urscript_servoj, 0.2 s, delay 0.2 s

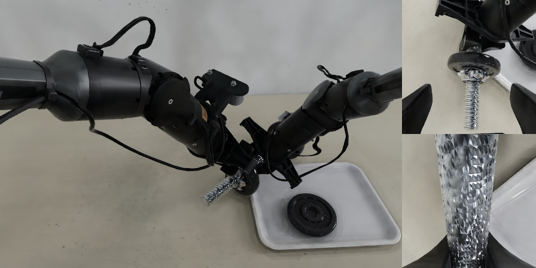R joints 13 120 -71 48 34 23, 409 -119 32, 19 45 -87, -68 -57 -45, 22. L joints -46 108 -77 0 28 0, 343 -50 148, 39 -40 -83, -72 -70 0, 80. Camera 7 -10 487, 75 0 -66, -2 -100 -2
servoj([0.2352, 2.0924, -1.2407, 0.8328, 0.5982, 0.3996]) # right
rq_move(200) # right
servoj([-0.7968, 1.8835, -1.3361, -0.0012, 0.4944, 0.0072]) # left
rq_move(50) # left

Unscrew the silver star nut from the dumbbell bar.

servoj([0.2145, 2.0554, -1.2440, 0.8437, 0.5850, 0.3902]) # right
rq_move(255) # right
servoj([-0.7975, 1.8854, -1.3411, -0.0083, 0.4989, 0.0120]) # left
rq_move(51) # left
